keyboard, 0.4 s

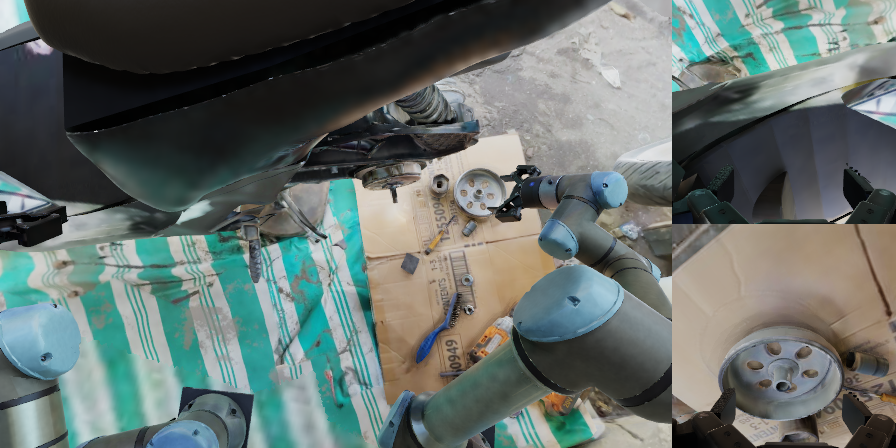R 415 1122 314, -40 89 22, -44 2 -90, 88. L -450 651 157, 7 87 48, -99 2 11, 88. Camera 1219, 0 98 21, 100 0 0

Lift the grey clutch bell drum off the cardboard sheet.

R> a6 f15 w7 i1 l1 x36
